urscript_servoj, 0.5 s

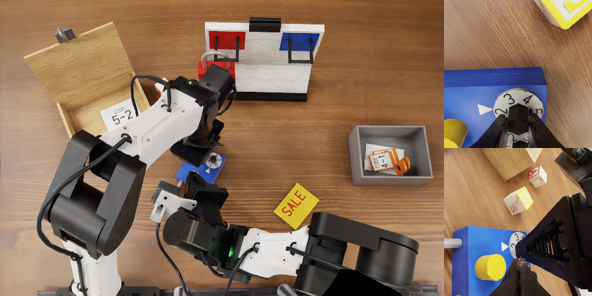R joints 71 108 41 26 47 -26, 243 85 78, 86 25 -44, 51 -40 76, 0. L joints -30 114 76 -53 0 -89, 306 73 48, -1 -1 -100, 85 -52 -1, 13. Camera 12 24 910, 33 0 -94, -2 -100 -1
servoj([1.2464, 1.8817, 0.7124, 0.4531, 0.8278, -0.4563]) # right
rq_move(255) # right
servoj([-0.5235, 1.9819, 1.3259, -0.9311, 0.0023, -1.5448]) # left
rq_move(219) # left

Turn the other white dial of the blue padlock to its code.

servoj([-0.5229, 1.9719, 1.3295, -0.9353, -0.0032, -1.5652]) # left
rq_move(168) # left
